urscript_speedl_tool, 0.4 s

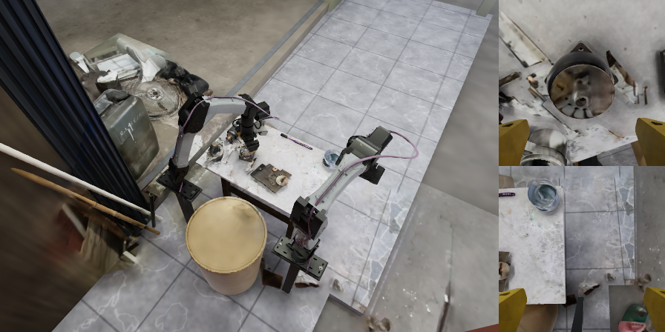R 383 851 607, 25 88 39, 84 1 -55, 94. L -12 1076 918, -3 100 -2, 46 -1 -89, 84. Camera 1172, 0 81 59, 100 0 0

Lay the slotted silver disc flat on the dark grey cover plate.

speedl(in_tool([0.000, 0.000, 0.000, 0.00, 0.00, 0.00]), a=5) # right
rq_move(0) # right
speedl(in_tool([0.000, 0.001, -0.001, 0.00, 0.01, 0.00]), a=5) # left
rq_move(28) # left
